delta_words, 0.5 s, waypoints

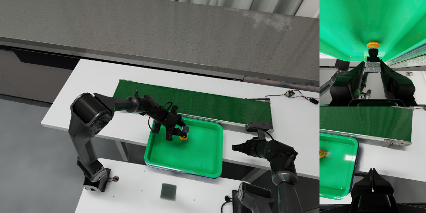R 335 751 327, 1 88 47, 100 0 -3, 0. L 91 776 414, 71 69 -14, 19 1 98, 35. Camera 866, -1 82 57, 100 1 0

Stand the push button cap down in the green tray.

R right 1 down 1 near 1 tipaway 0 L down 12 near 2 cw 1 close 15
